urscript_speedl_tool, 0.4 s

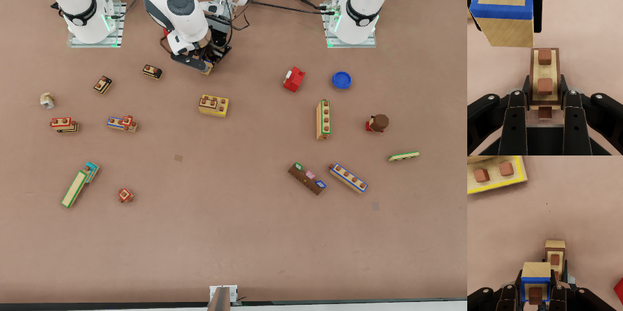R -73 961 687, 14 97 19, -91 5 41, 32. L -81 1031 724, -30 67 -68, -91 0 41, 32. Camera 1050, 1 95 32, 100 -2 0

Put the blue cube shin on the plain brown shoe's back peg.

speedl(in_tool([0.002, 0.001, 0.004, 0.00, -0.01, -0.01]), a=5) # right
rq_move(254) # right
speedl(in_tool([0.000, 0.000, 0.000, 0.01, 0.00, 0.00]), a=5) # left
rq_move(255) # left
